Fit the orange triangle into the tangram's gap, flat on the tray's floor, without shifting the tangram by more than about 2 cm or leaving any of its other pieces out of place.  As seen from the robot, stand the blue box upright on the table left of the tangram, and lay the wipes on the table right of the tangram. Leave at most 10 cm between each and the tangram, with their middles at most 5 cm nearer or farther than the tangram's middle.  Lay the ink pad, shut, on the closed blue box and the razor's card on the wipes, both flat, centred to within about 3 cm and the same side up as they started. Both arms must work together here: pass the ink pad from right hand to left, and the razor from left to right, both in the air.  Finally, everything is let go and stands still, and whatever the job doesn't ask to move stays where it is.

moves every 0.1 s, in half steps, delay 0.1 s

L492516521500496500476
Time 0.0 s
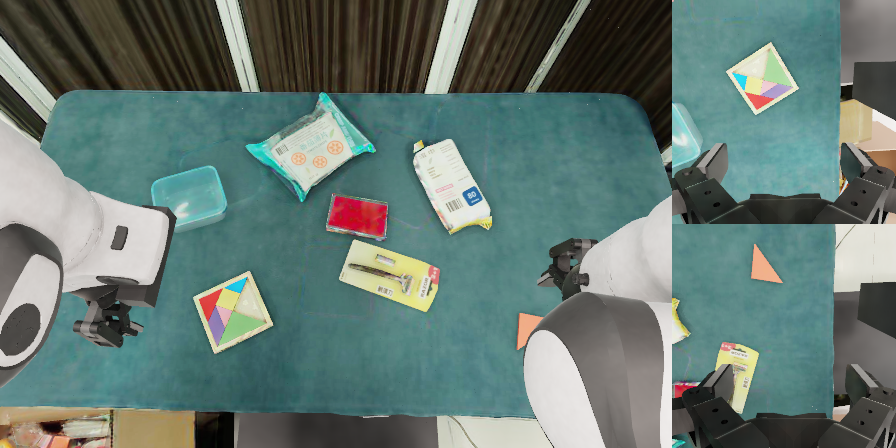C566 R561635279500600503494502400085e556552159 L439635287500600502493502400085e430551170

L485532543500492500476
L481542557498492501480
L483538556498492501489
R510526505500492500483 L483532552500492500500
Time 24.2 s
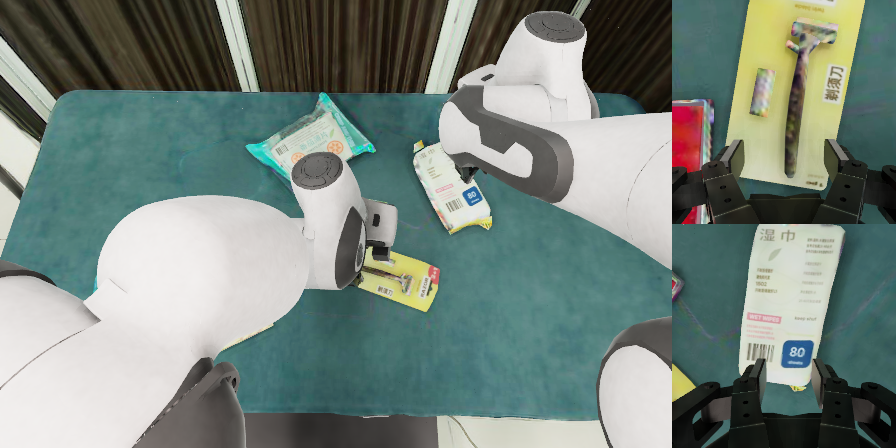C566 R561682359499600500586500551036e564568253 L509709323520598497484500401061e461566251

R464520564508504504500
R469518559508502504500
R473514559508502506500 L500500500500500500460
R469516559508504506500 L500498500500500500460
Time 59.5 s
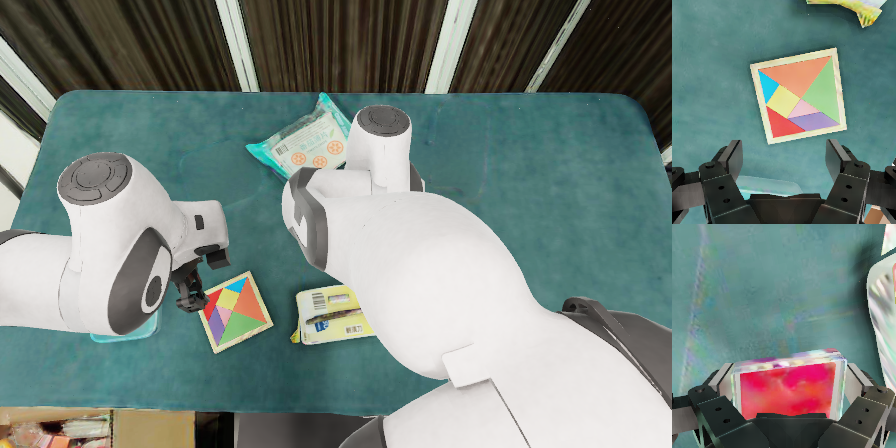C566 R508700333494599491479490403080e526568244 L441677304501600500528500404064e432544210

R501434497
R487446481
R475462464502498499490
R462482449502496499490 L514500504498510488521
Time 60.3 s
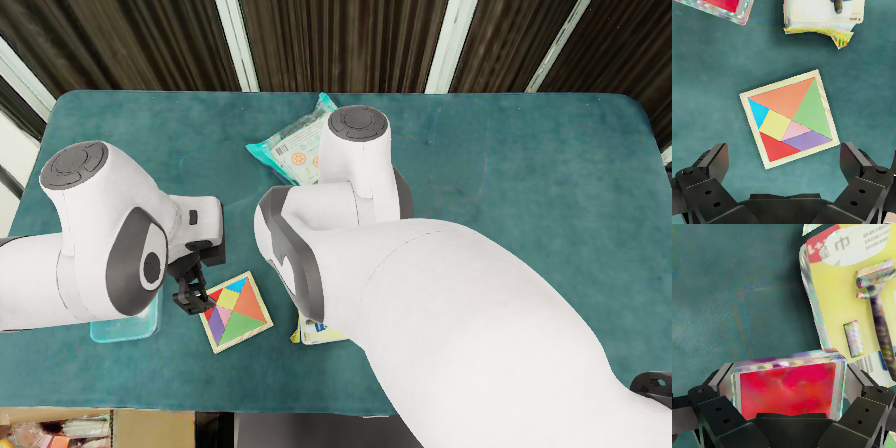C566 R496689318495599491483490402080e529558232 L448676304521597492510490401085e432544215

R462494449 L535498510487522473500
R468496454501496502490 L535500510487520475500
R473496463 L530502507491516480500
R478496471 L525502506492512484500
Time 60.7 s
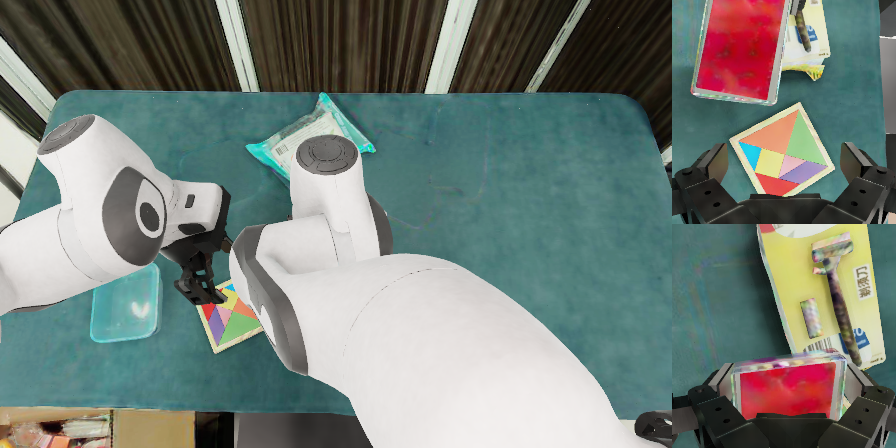C566 R489689309495599491486490401080e530556228 L455676305535592480494481402085e434546222

R489496485 L514502504495506491500
R491496486502498499490 L512504504496504495500
R489496487 L516506499
R486496482 L521506499499502496500
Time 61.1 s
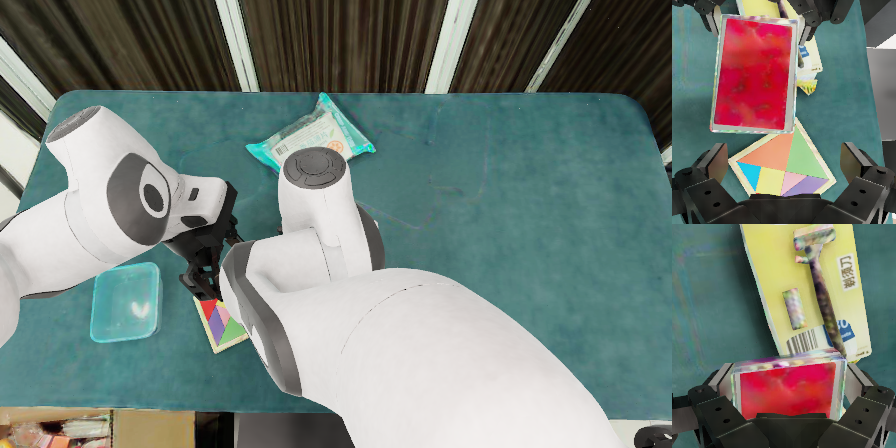C566 R487689306496600491487491401080e530555226 L458676306537590477491479403085e435547225

R489494485 L515506501
R492494490 L511506503499502498500
R492494490 L513506502499504498500
R489496487501498502490 L518506503499502496500
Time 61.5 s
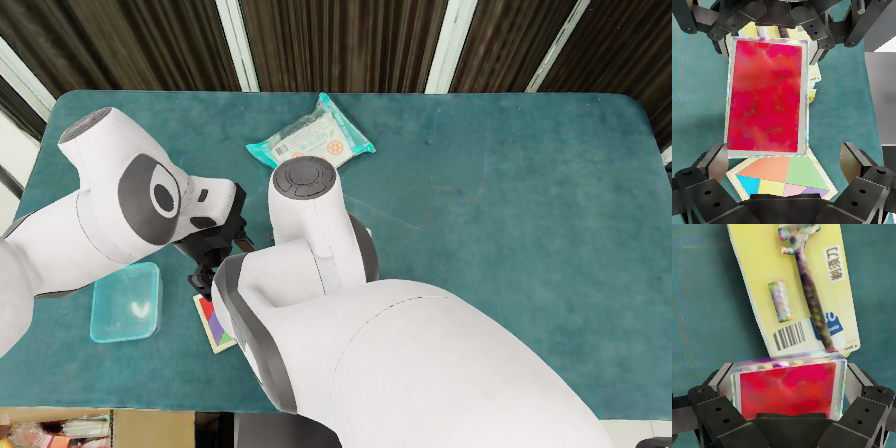C566 R485689303496600491487491401080e530554225 L461677305538589476489479403085e435547226

R492496488 L513506502
R496496495 L504504501
R498496501
R500496500
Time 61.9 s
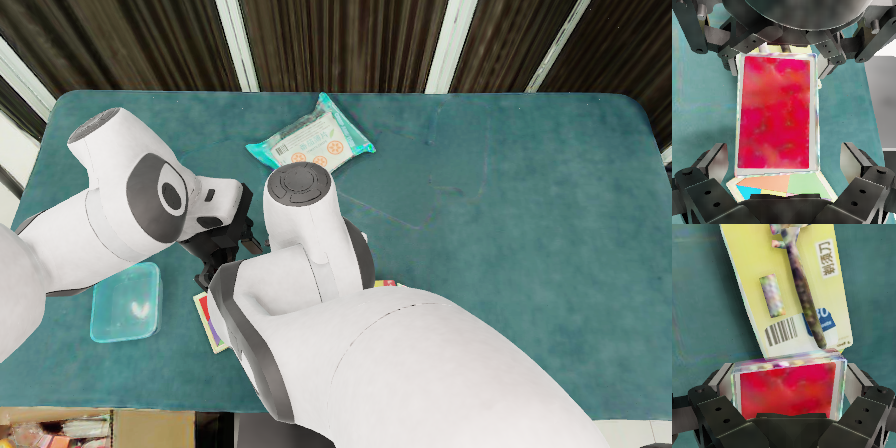C566 R484689302495600491488491401080e530554225 L463678306539589476489479403085e436547228

R500496500
R500496500
R498496501
R498496501
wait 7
L498520501
L496538501498502501500
L496534501
L499520504
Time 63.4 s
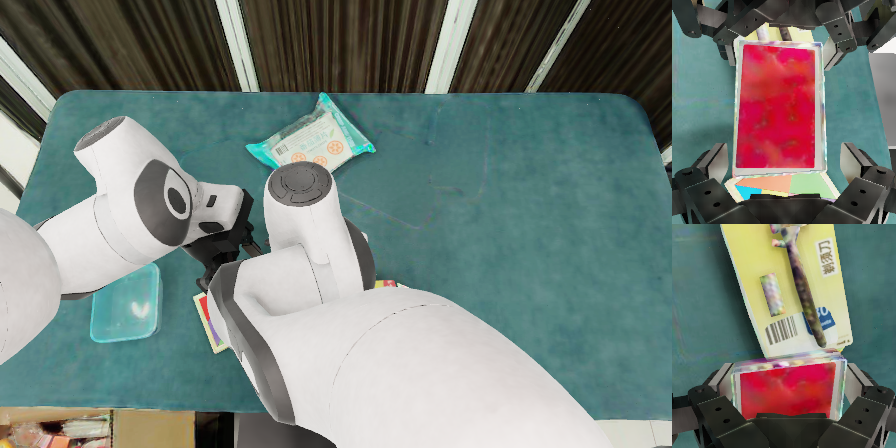C566 R484689302495600491488491401080e530554224 L462684305539589474488477403085e437549231

L501514504
L500514500
L502514499
L503506501
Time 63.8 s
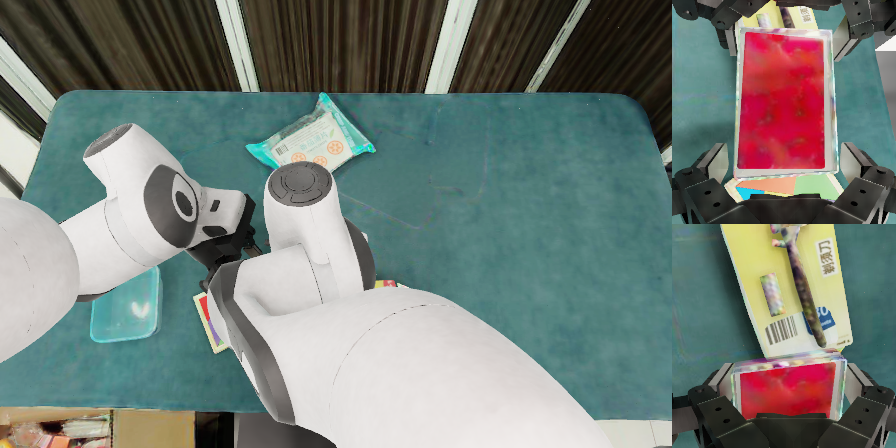C566 R484689302495600491488491401080e530554224 L462686306539589475488478403085e438550234

L501506497
L499506492
L499502490
L498500486502500499500
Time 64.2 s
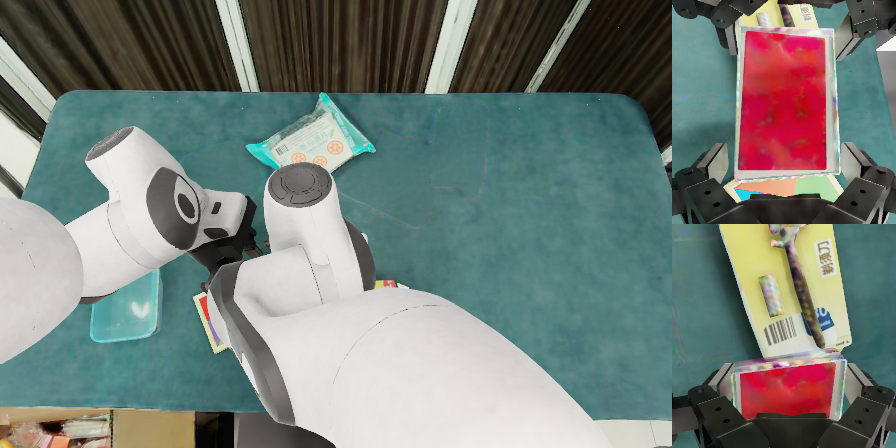C566 R484689302495600492488491401080e530554224 L462687305539589475488478403085e438550234

L499502492510500499500
L501504496516500497500
L503506495516498497500
L501506497512500498500
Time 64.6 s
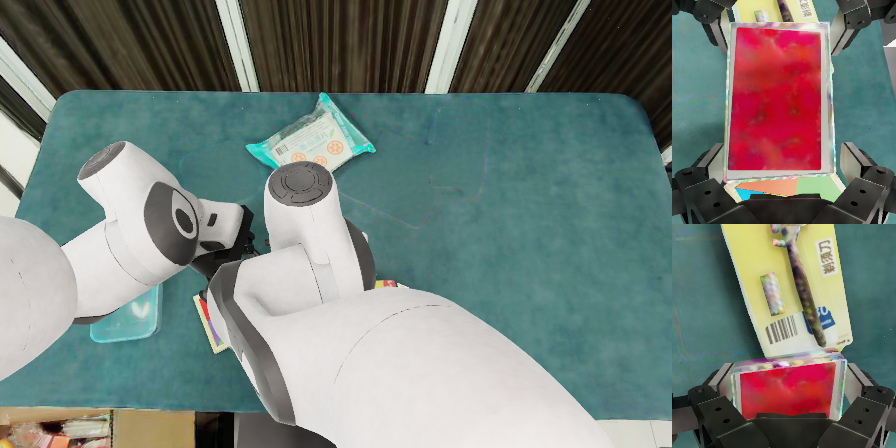C566 R484688302495599491488491401080e530554224 L462688304540590483488487402085e437549231

L501502502508500499500
L502500506506500500500
L503498503
hold
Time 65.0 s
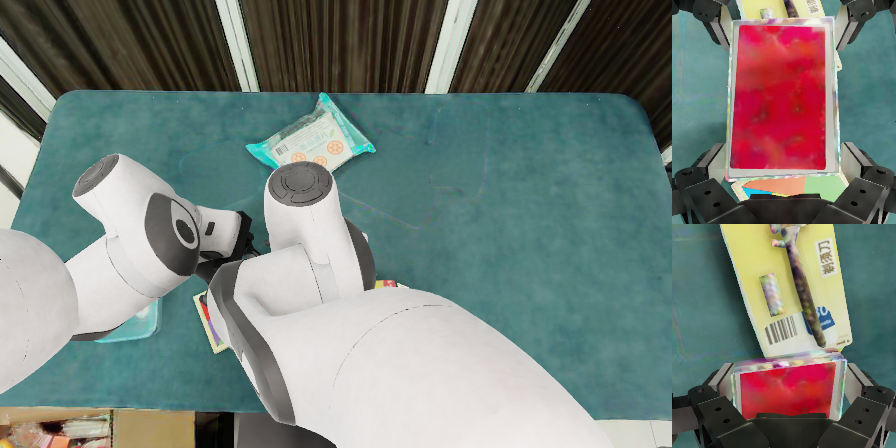C566 R484689302495600491488491401080e530554224 L462689305540591487488491401085e437548230

hold
hold
hold
L502498499500500500460
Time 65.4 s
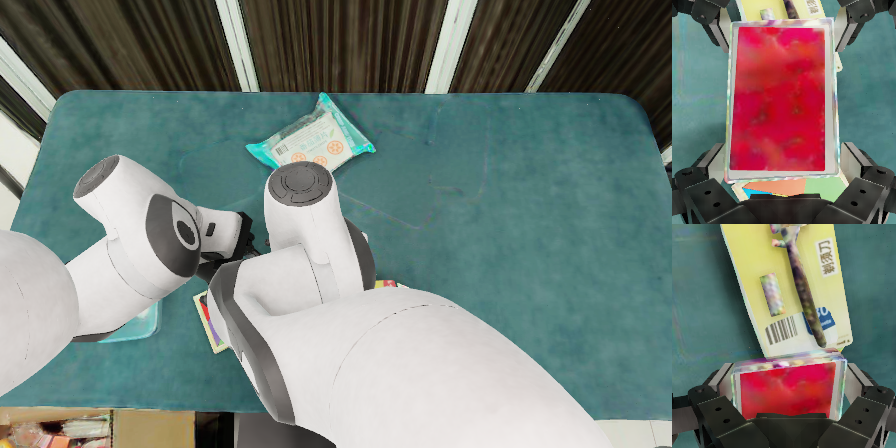C566 R484689302495600491488491401080e530554224 L462689305540591487488491401085e437548230

L502500499500500500460
L500500500500500500460
L500500500498500501460
L500500500498500501460
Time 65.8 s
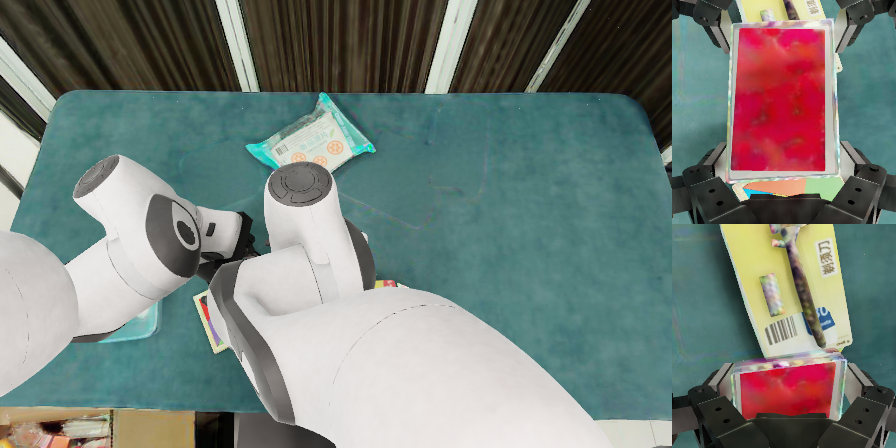C566 R484689302495599491488491401080e530554224 L462689305540591487488492401078e437548230

L500500500498500501460
hold
hold
hold
hold
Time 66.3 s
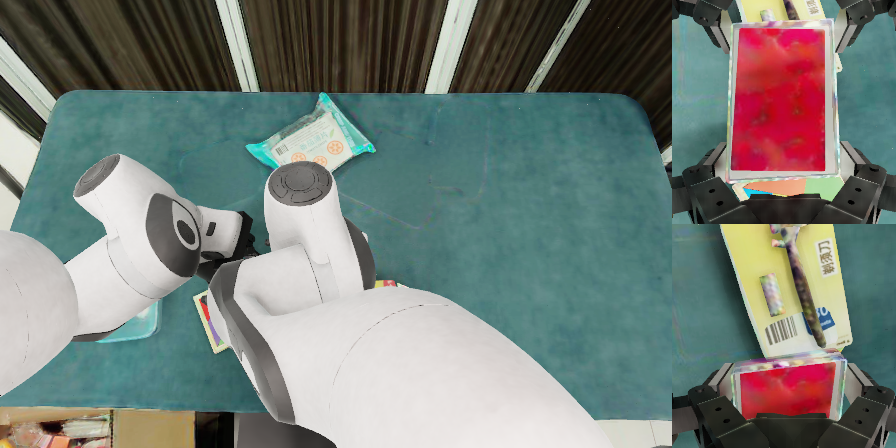C566 R484689302495599491487491401080e530554224 L462689305540591487487491401078e437548230

hold
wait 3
R500500500502500499514
R500500500502500499505
R500498500500500500505
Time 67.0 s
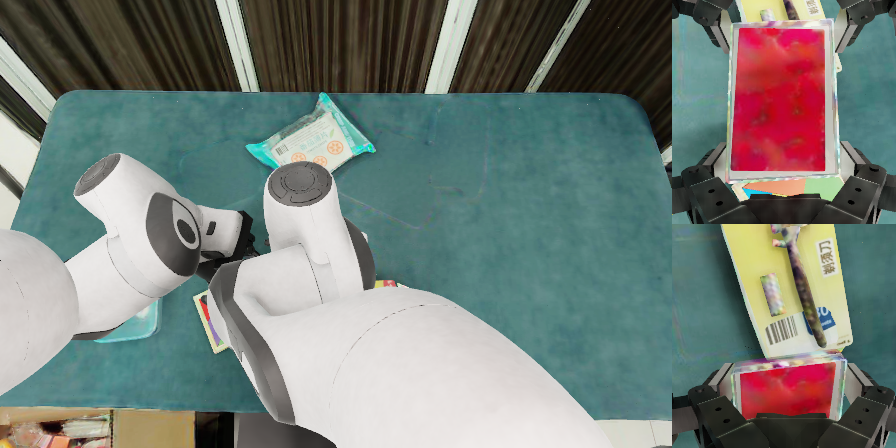C566 R484689302495600492488492401084e530554224 L462689304540590486488490401078e437548230

hold
R506488498
R508480497
R520466498
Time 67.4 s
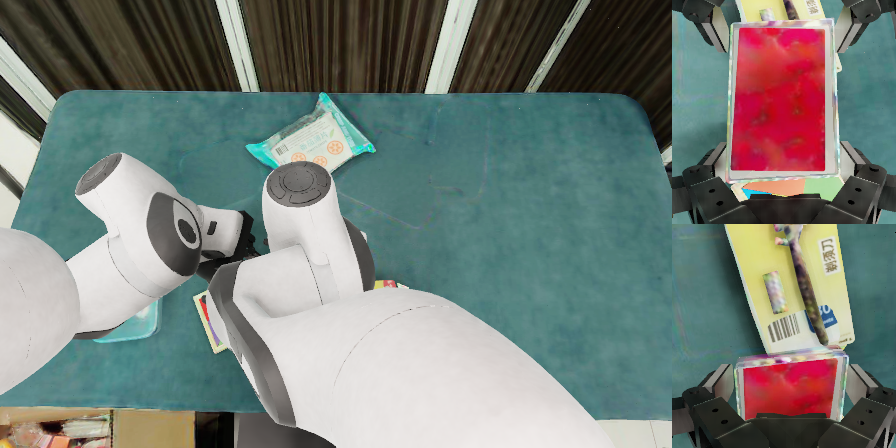C566 R484687303495600493488492401085e532553223 L462689305540591486488490401078e437548230

R529458499
R537448490501500497500 L479498499502498499490
R536442482504500494500 L454498496502494499490
R530452475504500494500 L449498493
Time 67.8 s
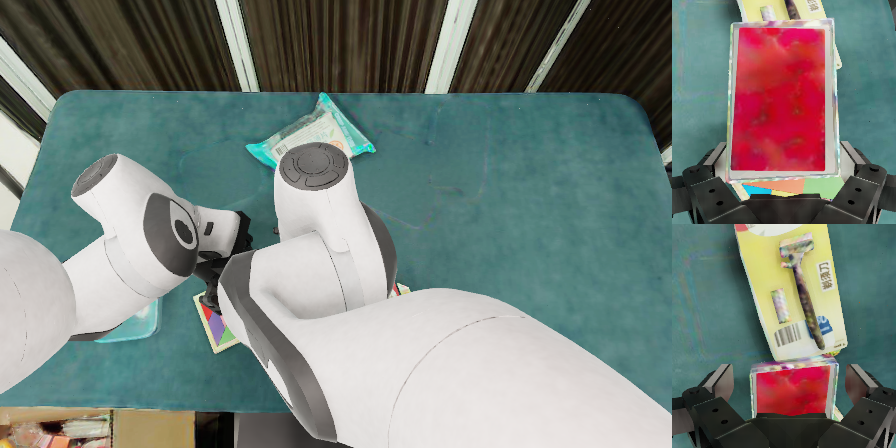C566 R490676303496600495488495401085e540549219 L458689304540591488490491401078e436548229

R530452477504500494500 L454498494499496498490
R536448482506502494500 L456498495
R534450481504502494500 L454500496500496500490
R520476485 L446500495500494500490
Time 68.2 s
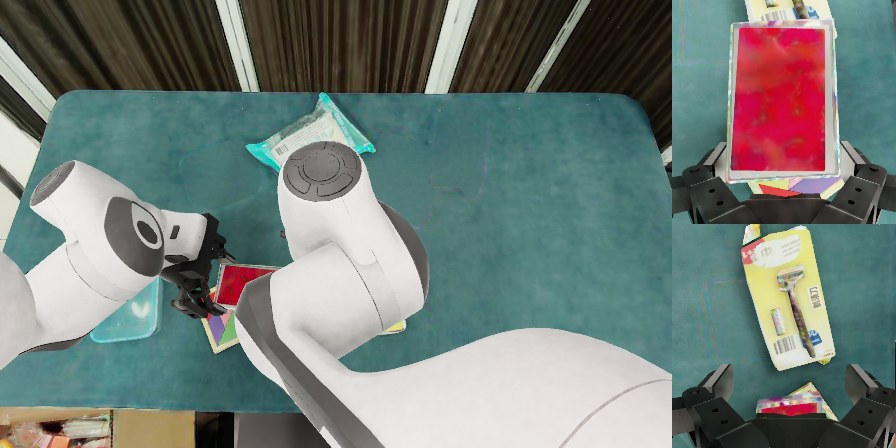C566 R496665299499600501488501401085e549546212 L447689303542590489493491401078e433548228

R507502496 L441500494500494500490
R501510497 L428502492498494501490
L428502492498496501490
R503500495 L433502495500496500490
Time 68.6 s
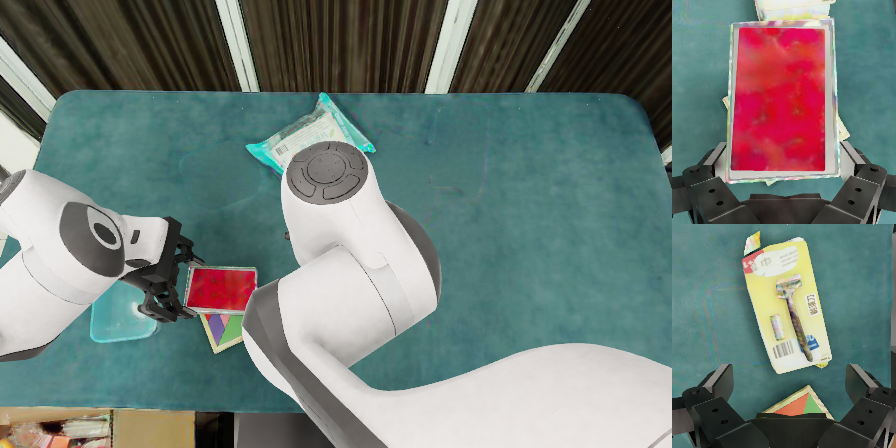C566 R496665299500600501488501401085e552545210 L434689302542590491498491400078e430547228

R503500495 L432504497500494500490
R503500495 L430506493498494501490
L431506495498494501490
L431504495500494500490
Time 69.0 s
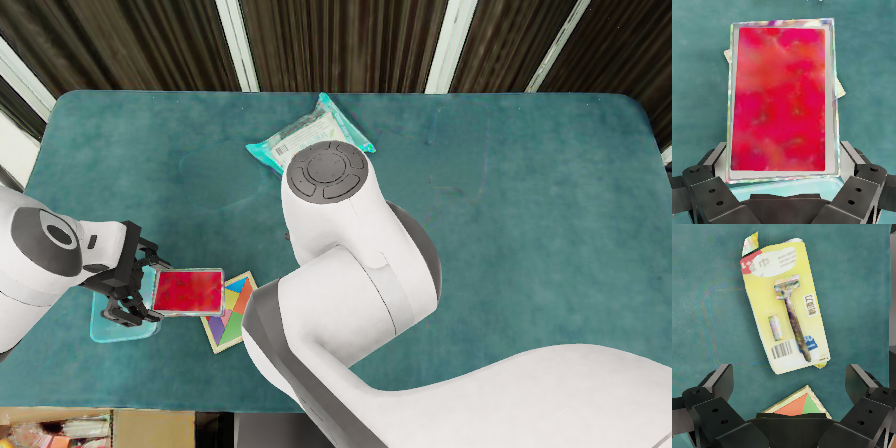C566 R497665299500600500487500401085e552545210 L417690301542591494504492400078e427548230

L429504496500494500490
L430504493498494501490
L434506497498496501490
L461504498
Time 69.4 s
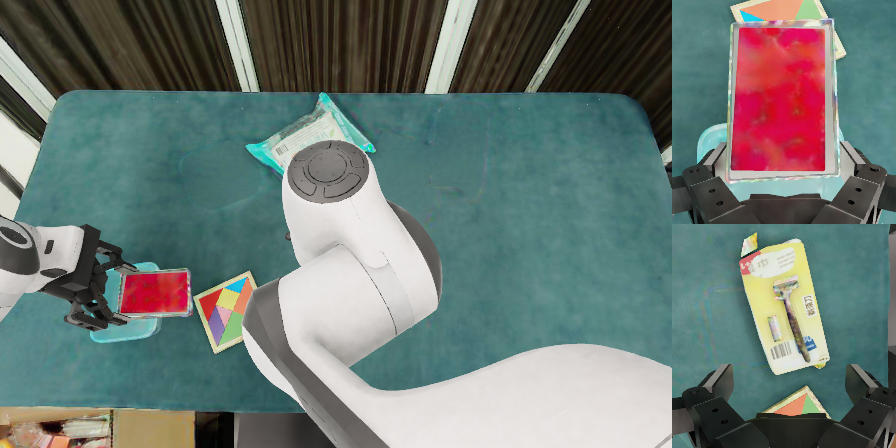C566 R497665299500600500487500401085e552545210 L405691300542591496508492401078e424549231

L466502499499498498490
L466502499500496500490
L454504496
L472504497499498498490
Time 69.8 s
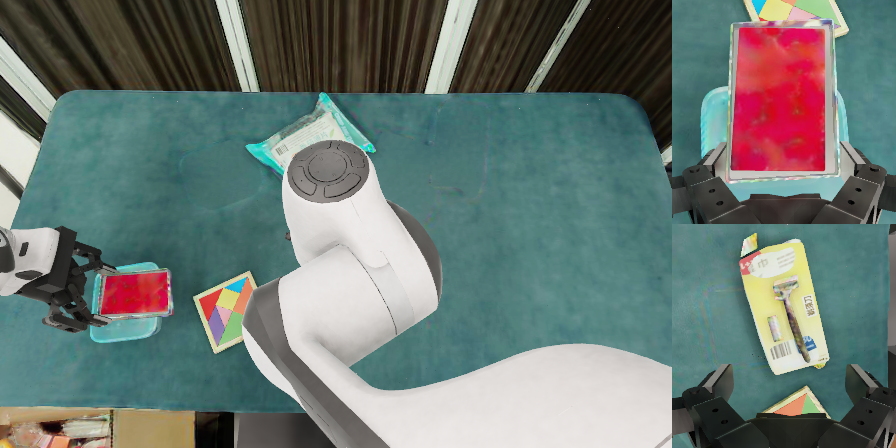C566 R497665298500600500487500401085e552545210 L397691299542591497510492401078e422550234

L484504501
L482506502
L481508500500498500490
L483508499
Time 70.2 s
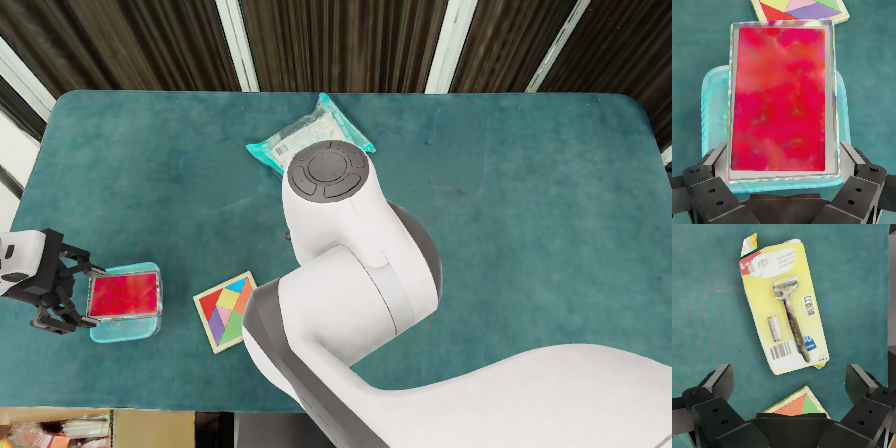C566 R497665298500600500487500401085e552545210 L393692298542591497511491401078e421551235

L487506500
L485506501500498500490
L485506501
L488506502
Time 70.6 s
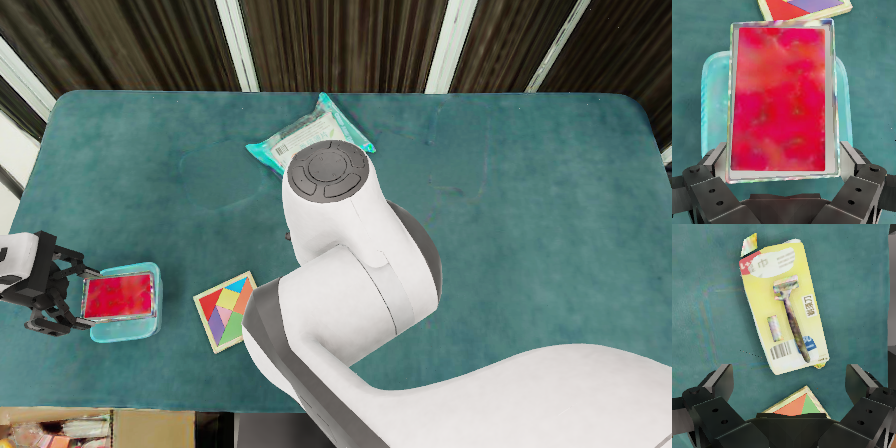C566 R497665298500600500487500401085e552545210 L390693298542591498512492401078e420552237

L494504502
hold
hold
hold
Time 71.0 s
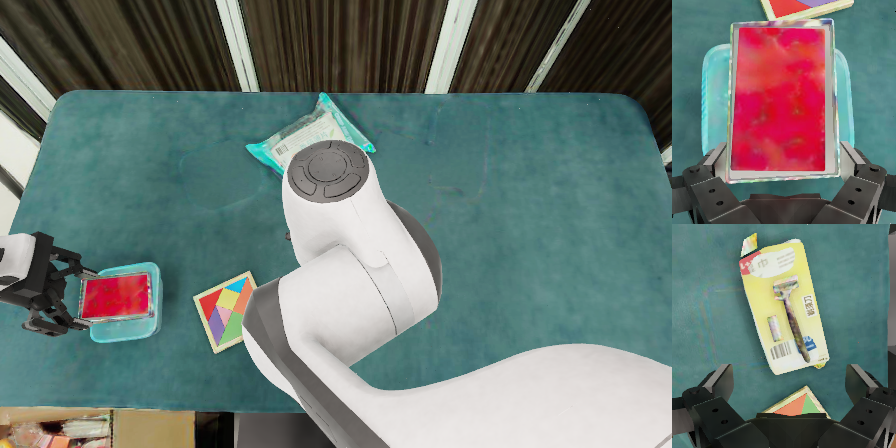C566 R497665298500600500487500401085e552545210 L390694298542591498512492401078e420552238

L500506500
L500512500498498501490
L500514500
L499512503499500503490
L499512503
L499510503
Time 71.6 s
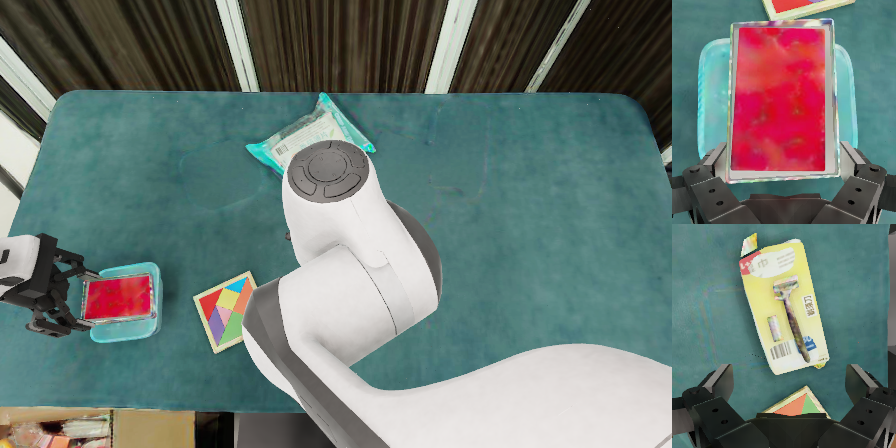C566 R497665298500600500487500401085e552545210 L390696298542591497513491401078e420553240

L501508502
L501506502
L500508500
L500510500
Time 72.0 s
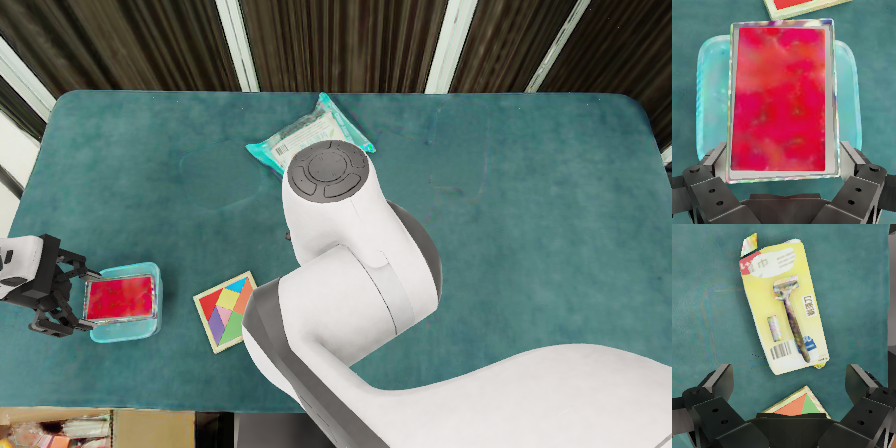C566 R497665298500600500487500401085e552545210 L390697298542591497513491401078e420554241

L500510500
L500512500
L500500500
hold
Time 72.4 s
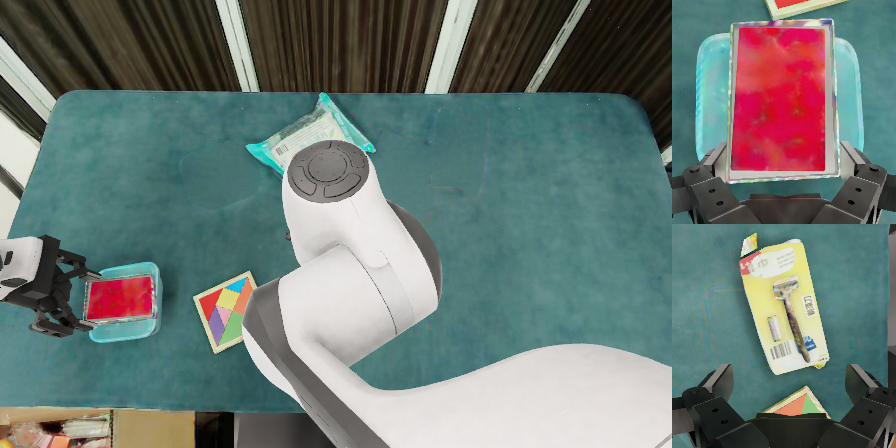C566 R497665298500600500487500401085e552545210 L389698299542591497513491401078e420554241

hold
hold
L500500500500500500514
L500500500500500500507
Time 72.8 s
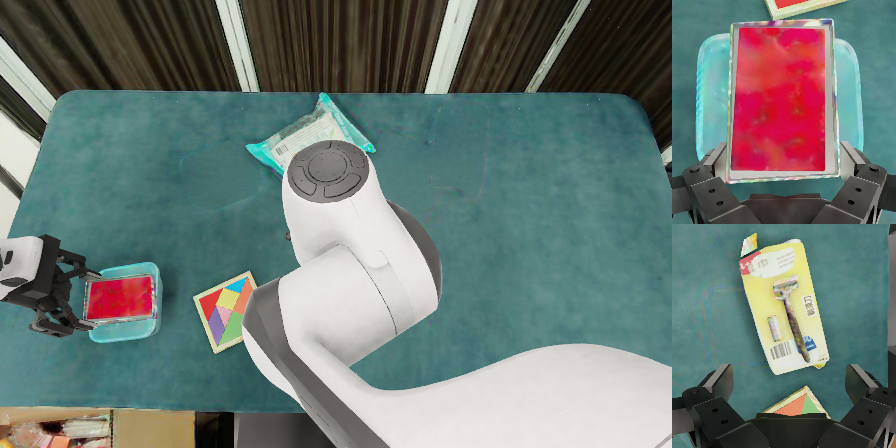C566 R497665298500600500487500401085e552545210 L390697299542591497513491401078e420554241

L500500500500500500507
hold
L494490500
L489478499
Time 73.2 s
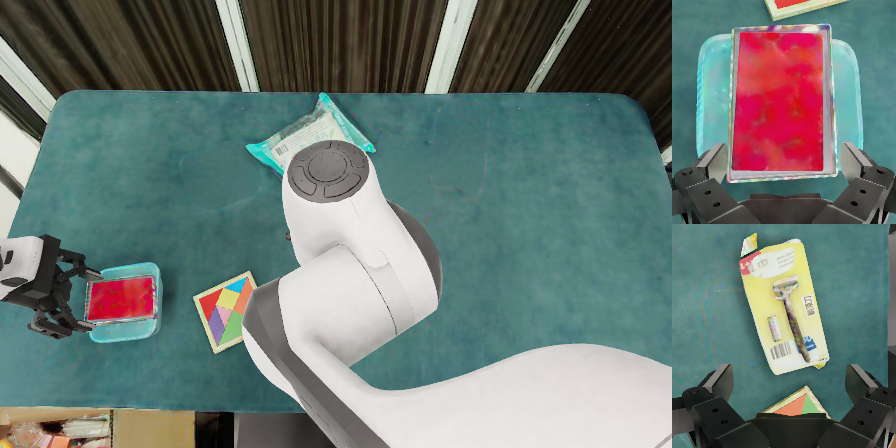C566 R497665298500600500487500401085e552545210 L389697299542591497513491401085e420554240

L487470500
L487472498
L499454498
L509430497
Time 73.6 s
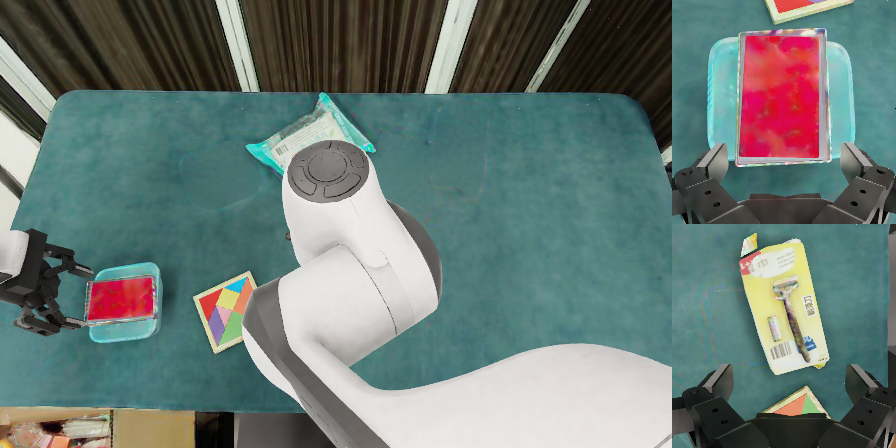C566 R497665298500600500487500401085e552545210 L387691299542591497513491401085e420551234

L518410496
L516418492
L508460493
L503492497
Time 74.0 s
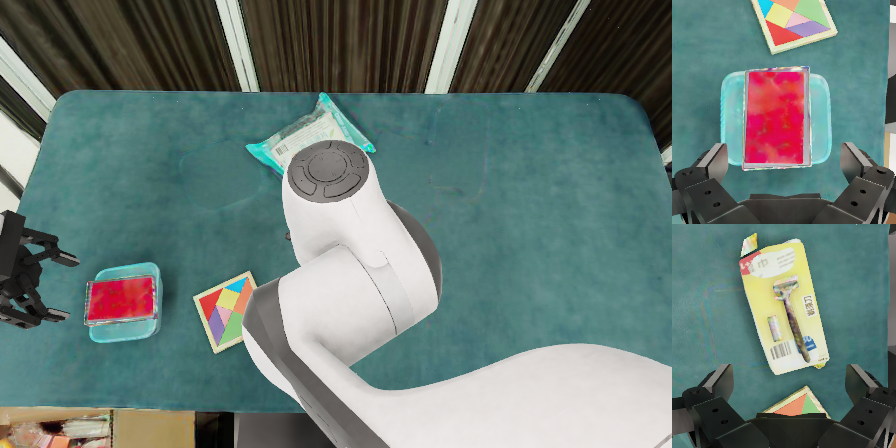C566 R497665298500600500487500401085e552545210 L390674299542591498513492401085e421547224

L499510498
hold
hold
hold
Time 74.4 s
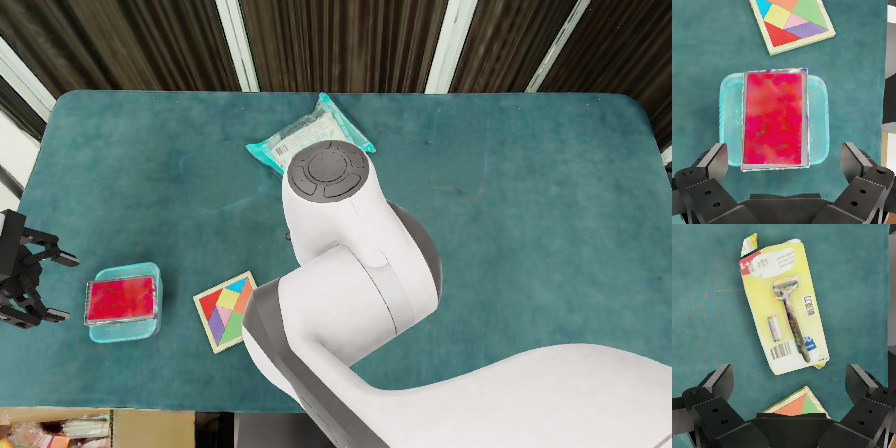C566 R497665298500600500487500401085e552545210 L390676298541591497513491401085e421547223

hold
hold
hold
hold
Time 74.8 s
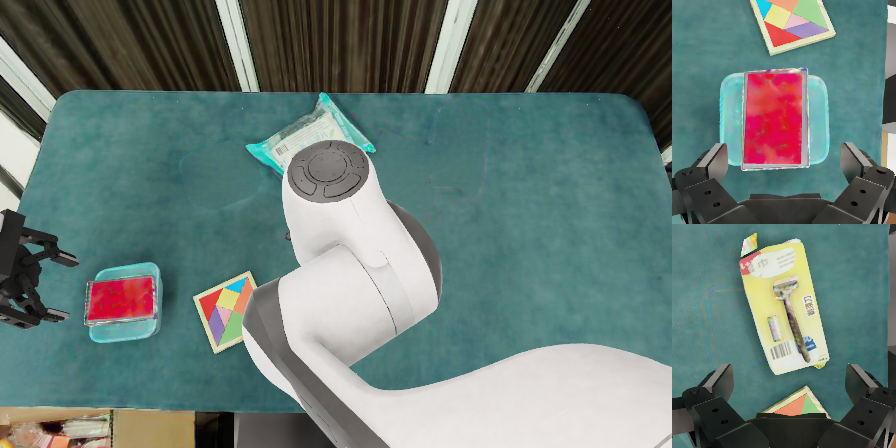C566 R497665298500600500487500401085e552545210 L390676298542591497513491401085e421547223

hold
hold
hold
hold
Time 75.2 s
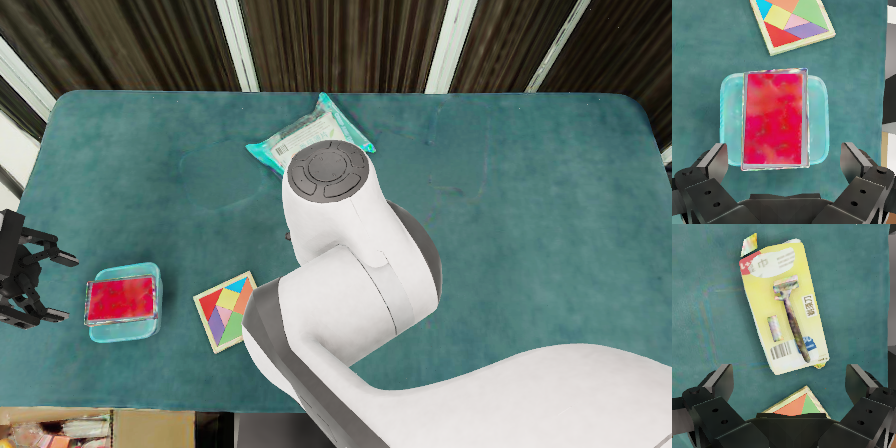C566 R497665298500600500487500401085e552545210 L390676298542591497513491401085e421547223

hold
hold
hold
hold
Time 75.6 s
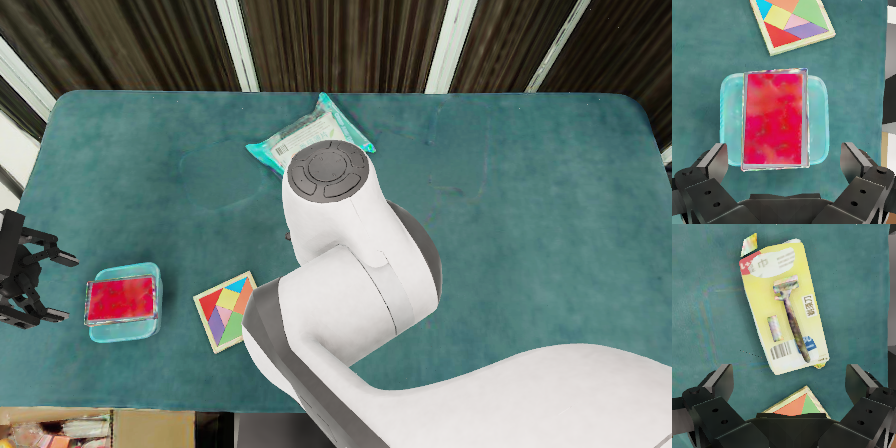C566 R497665298500600500487500401085e552545210 L390675298542591497513491401085e421547223

done
